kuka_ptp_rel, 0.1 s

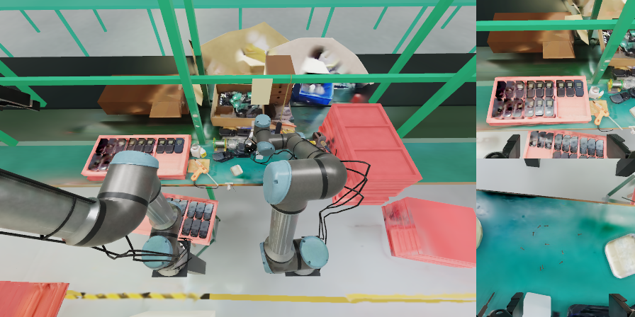R joints 95 -69 107 -129 -88 0, 554 -122 125, 3 3 -100, -9 100 3, 88. L joints -1 -85 -28 -156 60 -90, 270 525 785, 49 0 -87, -1 -100 -1, 88. Camera -101 -16 1126, 53 0 -85, -1 -100 -1

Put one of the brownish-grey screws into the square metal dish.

R: PTP_REL {A1 0.16, A2 0.14, A3 0.08, A4 -0.23, A5 -0.08, A6 0.05}
